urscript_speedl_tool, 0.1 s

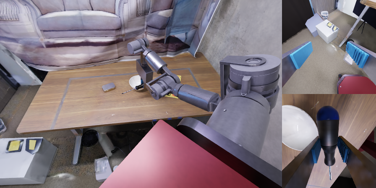R 18 632 640, 0 100 1, 41 1 -91, 33. L -607 708 -46, -55 69 47, 64 0 77, 74. Base. Head -49 49. Camera 755, 0 75 66, 100 0 0

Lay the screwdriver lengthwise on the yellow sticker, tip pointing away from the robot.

speedl(in_tool([0.196, 0.033, -0.114, -0.06, 0.05, 0.68]), a=5) # right
rq_move(255) # right
speedl(in_tool([0.000, 0.000, 0.000, 0.00, 0.00, 0.00]), a=5) # left
rq_move(0) # left
set_base([0.000, 0.000, 0.00])
set_head([0.00, 0.00])
